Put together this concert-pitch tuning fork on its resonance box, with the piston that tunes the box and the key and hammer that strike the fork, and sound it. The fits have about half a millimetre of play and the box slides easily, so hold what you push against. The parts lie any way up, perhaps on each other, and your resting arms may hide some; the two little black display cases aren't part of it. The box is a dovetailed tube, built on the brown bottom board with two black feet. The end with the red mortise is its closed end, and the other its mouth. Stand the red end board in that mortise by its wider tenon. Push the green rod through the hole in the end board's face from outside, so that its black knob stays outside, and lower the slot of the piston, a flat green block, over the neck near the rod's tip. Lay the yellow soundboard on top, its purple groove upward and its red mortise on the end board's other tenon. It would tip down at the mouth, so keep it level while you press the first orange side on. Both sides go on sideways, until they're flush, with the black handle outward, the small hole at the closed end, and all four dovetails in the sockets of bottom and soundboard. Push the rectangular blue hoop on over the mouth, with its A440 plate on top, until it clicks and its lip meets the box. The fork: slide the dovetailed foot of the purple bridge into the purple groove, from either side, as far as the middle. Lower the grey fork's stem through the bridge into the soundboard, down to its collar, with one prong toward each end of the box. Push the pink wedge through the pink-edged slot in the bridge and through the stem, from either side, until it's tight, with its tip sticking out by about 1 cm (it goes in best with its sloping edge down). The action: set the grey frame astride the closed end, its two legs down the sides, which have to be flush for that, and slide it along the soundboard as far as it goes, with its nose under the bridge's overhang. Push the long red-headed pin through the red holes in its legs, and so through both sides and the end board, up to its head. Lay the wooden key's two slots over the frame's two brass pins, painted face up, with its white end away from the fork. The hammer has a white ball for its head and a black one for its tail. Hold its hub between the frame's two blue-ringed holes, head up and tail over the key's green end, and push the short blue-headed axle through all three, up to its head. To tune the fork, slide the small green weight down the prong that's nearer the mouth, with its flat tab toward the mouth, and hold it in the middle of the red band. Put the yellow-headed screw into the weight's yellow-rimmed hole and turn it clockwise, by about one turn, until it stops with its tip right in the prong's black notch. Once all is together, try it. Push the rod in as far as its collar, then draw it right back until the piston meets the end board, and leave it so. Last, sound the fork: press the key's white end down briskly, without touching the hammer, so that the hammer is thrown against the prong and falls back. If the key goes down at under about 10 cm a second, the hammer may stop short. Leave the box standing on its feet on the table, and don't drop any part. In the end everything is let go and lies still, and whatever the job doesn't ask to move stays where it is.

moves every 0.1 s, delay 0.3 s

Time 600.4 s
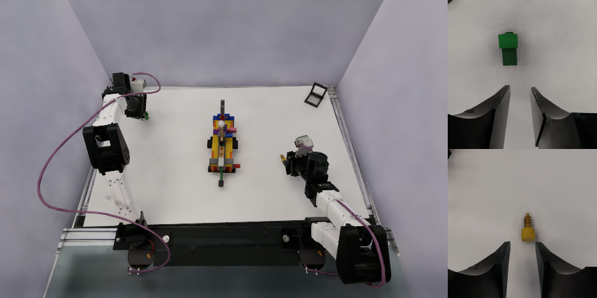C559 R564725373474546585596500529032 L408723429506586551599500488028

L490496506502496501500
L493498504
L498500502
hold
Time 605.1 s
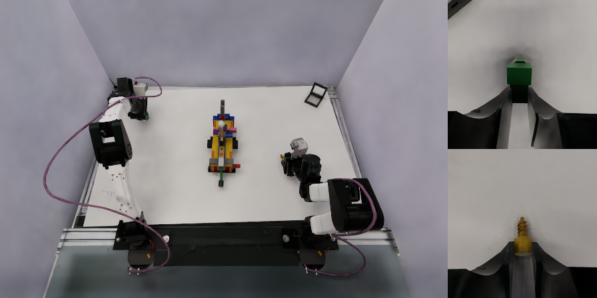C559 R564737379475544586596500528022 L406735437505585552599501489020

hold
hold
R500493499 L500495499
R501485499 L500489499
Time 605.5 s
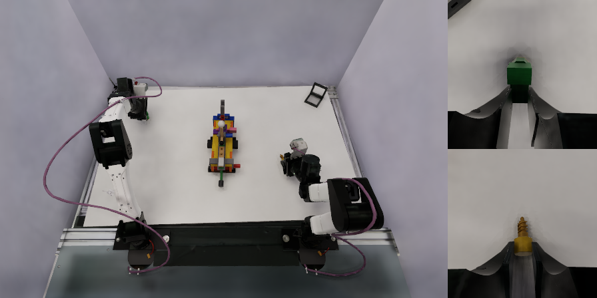C559 R564737379475544586596500528022 L406735437505585552599501489020

R501473499 L502480498
R500463501 L503472496
R500471503 L503472496
R500484503 L501473499
R500500499495500500490 L500475501
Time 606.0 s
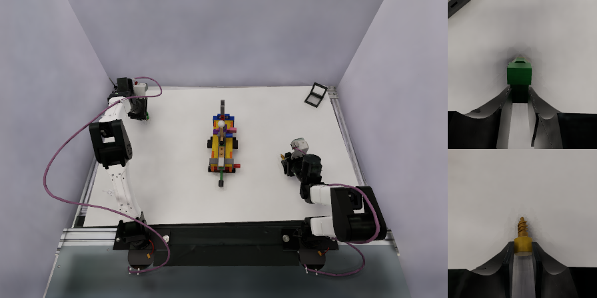C559 R564733378475543587596499528022 L406735437505585552599500489020

R500504498495500500490 L500475502
R500498501 L500475503503499501490
R500495503 L500475504504499501490
R500494504 L500476504504499501490
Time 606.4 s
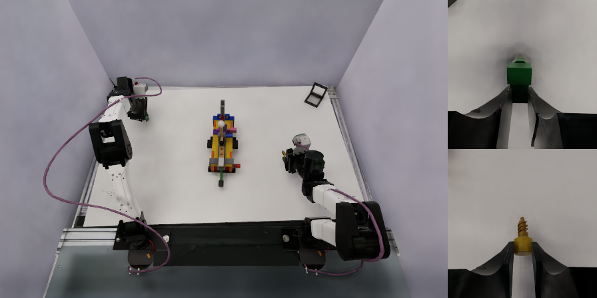C559 R564728378475543587596499528022 L406735435506587549599500489020

R500493505 L499481502503499501490
R500495503 L499486501
R500497502 L498492501
hold
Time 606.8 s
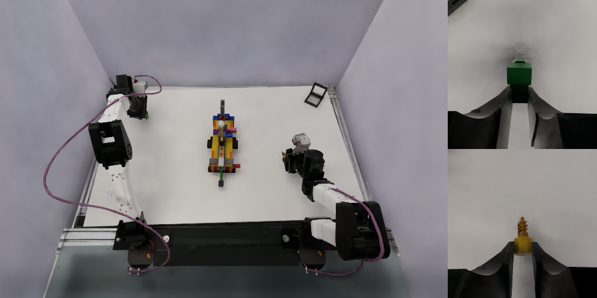C559 R564728378475545586596500528022 L407731436506586550599500489020

L499504499
L499504499
L500504499
L500504500
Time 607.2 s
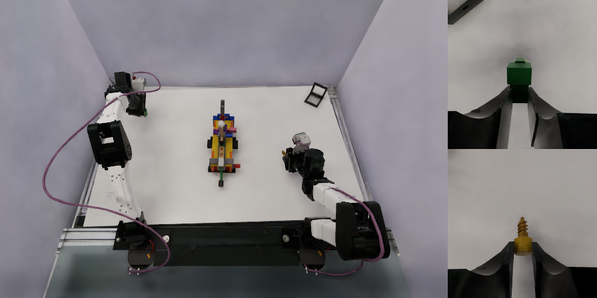C559 R564728379475545586596500528022 L406728436505585552599501490020

L500504500
L500504500
L500504500
L500504500
L500504500
R495494504506496496490 L510503489500508500490
R491489507512492492490 L521503479500516500490
R486484511518488489490 L531502469500523500490
R484483513521485487490 L538495468502529499490
R483486511521485485490 L539488473505531499490
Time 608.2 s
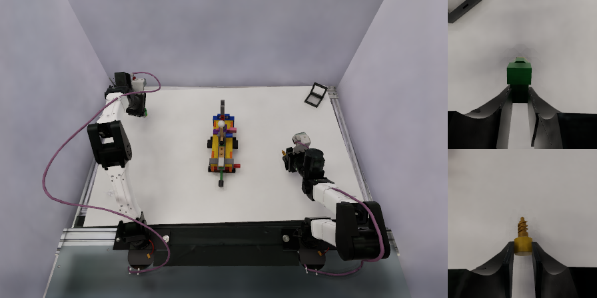C559 R564727379475544586596499528022 L407729435505586551599501489020

R483487508522484485490 L538489473506532499490
R481486507522483485490 L537494471505532499490
R481485507523483485490 L538498468504532499490
R480483507524483484490 L539499467503532498490
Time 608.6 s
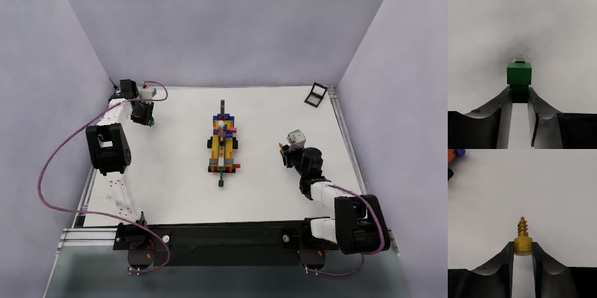C559 R559721384468530590591482538022 L417728423517587547594501465020

R479482506524482484490 L540499467503532498490
R479482504524482484490 L540498466503533498490
R479481504525482485490 L539499463502533497490
R480480505524483485490 L538508461501528497490
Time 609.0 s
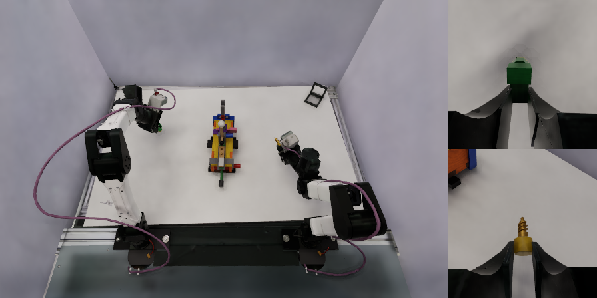C559 R555718388460520590583466545022 L426728414527587542583501444020

R480479505524484486490 L536517459499522497490
R483479504521487488490 L529520465499516497490
R483476506522486488490 L520516479500510497490
R482478506523486488490 L511509493502507497490
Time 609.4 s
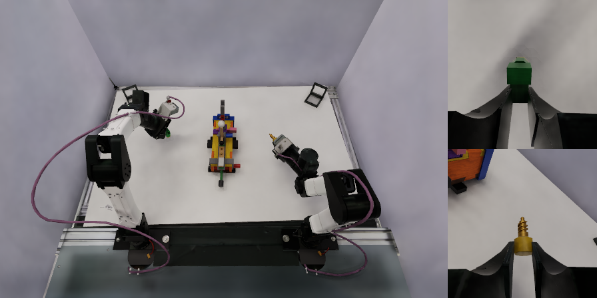C559 R550715390448509585569446549022 L437728403538586534564503423020

R480478507524484486490 L506506499503504497490
R480480507524484486490 L505506498502504497490
R480479507525484485490 L505509496500504497490
R480479506525484485490 L505510495500504497490
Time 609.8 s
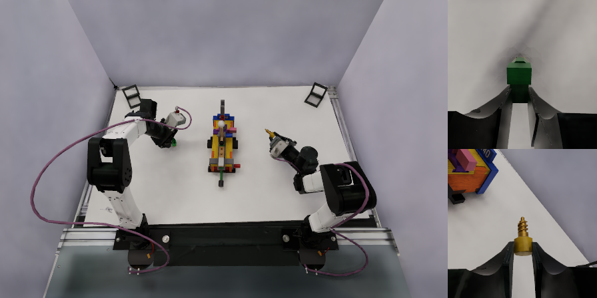C559 R546710393439501580559433546022 L441732399540586531559502419020

R481482506524484485490 L505510494500504497490
R482484505524484485490 L505510493499504497490
R483485505523485485490 L505509493498503497490
R485488505522485485490 L505507494499503496490
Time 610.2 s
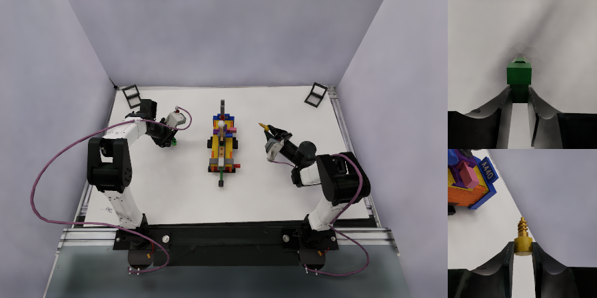C559 R539703397426493567541416536022 L441732400540586533559504419020

R485489505522485485490 L505507494499503496490
R486492506521485485490 L505507494499503496490
R487498505518487485490 L504506494498503497490
R488503504514488486490 L502504496499502498490
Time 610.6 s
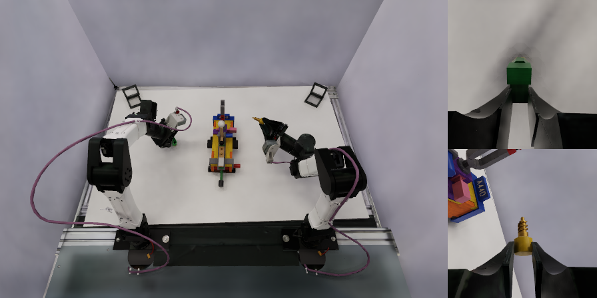C559 R534695400416488553526405520022 L441733400541585533558504419020

R490507503511490488490 L501502498
R494512502505493491490 L499502498
R496514502503495493490 L498502499
R497514502502495493490 L498501500
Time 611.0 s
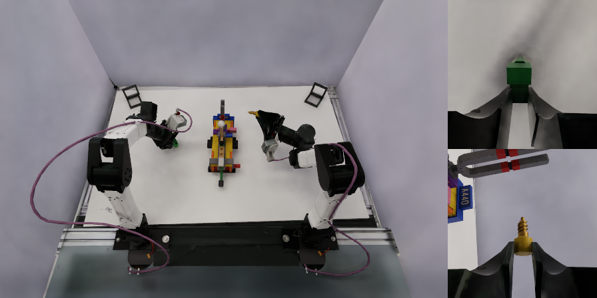C559 R530690402409488541514401503022 L442734398543584531556502417020

R497511504503495493490 L498501500
R496510505503495493490 L498501500
R497511505503495493490 L498501500
R499515504500497494490 L498501500
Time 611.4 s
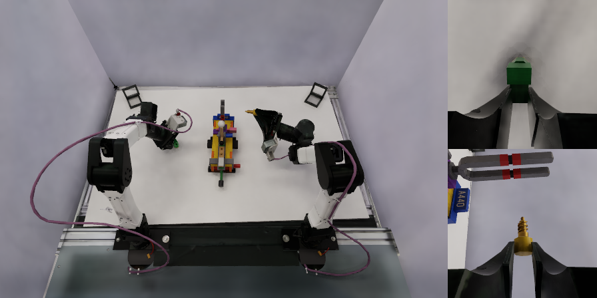C559 R528689402406491534508400495022 L443734398544584531556501417020

R500517503498498496490
R502519502496499497490
R502517502495500498490
R503516502495500498490
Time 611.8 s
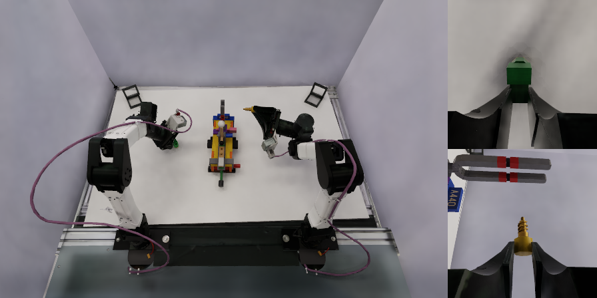C559 R526687403405493529504401487022 L442734398544584531556501417020

R503514502495501499490
R503513502496501499490
R502510501497501499490
R501507500
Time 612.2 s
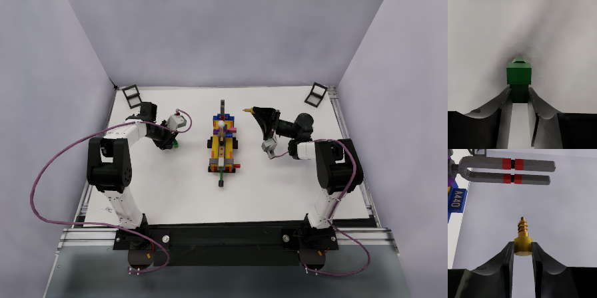C559 R526688403404494528503401488022 L442734398544584531556501417020

R501504499
R501502499
hold
hold
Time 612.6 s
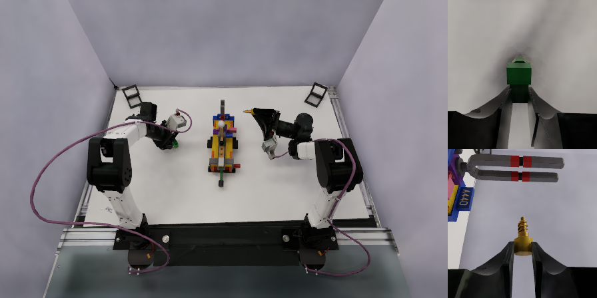C559 R527691404404496529502400491022 L442734398544584531556501417020

hold
hold
hold
hold
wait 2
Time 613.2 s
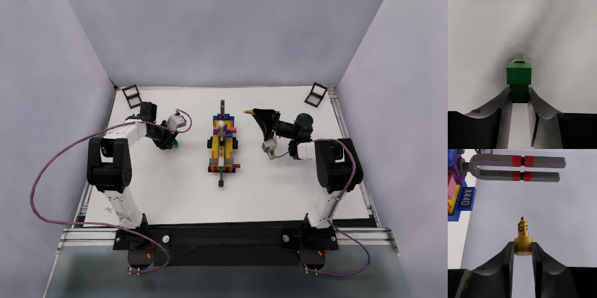C559 R527692404404496529501400491022 L442734398544584531556501417020

hold
L500502500
L500503500
L500503500
L500503500
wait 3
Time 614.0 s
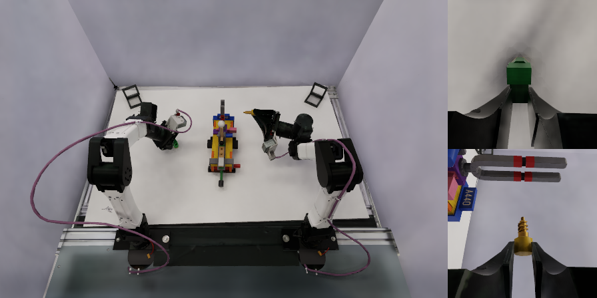C559 R527692404404496529501400492022 L442735398544585531556501417020

hold
hold
hold
hold
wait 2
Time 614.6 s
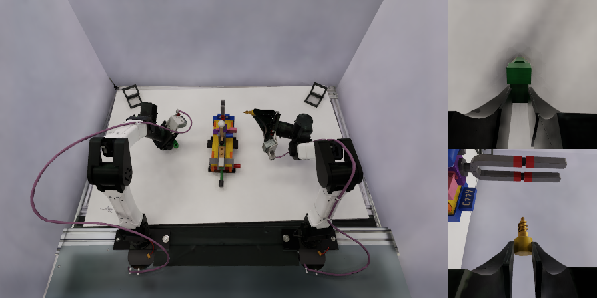C559 R527692404404496529501400491022 L442735398544585531556501417020

hold
L500500499499500500515
L500500499499500500515
L500500499500500500515
hold
